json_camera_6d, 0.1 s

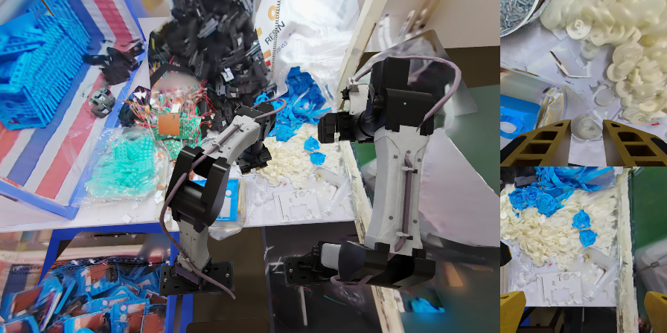R 233 -84 658, -3 1 100, 100 -4 3, 94. L 5 7 865, -1 48 88, 94 -30 17, 23. Camera 842, 0 -46 -89
{"right": {"position": [0.233, -0.084, 0.658], "rotation": [-0.037, -0.999, 0.011, 0.999, -0.036, 0.032], "gripper": 0.094}, "left": {"position": [0.005, 0.007, 0.865], "rotation": [-0.342, -0.826, 0.449, 0.940, -0.297, 0.169], "gripper": 0.023}}

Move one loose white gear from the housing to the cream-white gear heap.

{"right": {"position": [0.233, -0.084, 0.658], "rotation": [-0.037, -0.999, 0.010, 0.999, -0.037, 0.032], "gripper": 0.092}, "left": {"position": [0.040, -0.019, 0.881], "rotation": [-0.284, -0.848, 0.448, 0.959, -0.251, 0.132], "gripper": 0.013}}
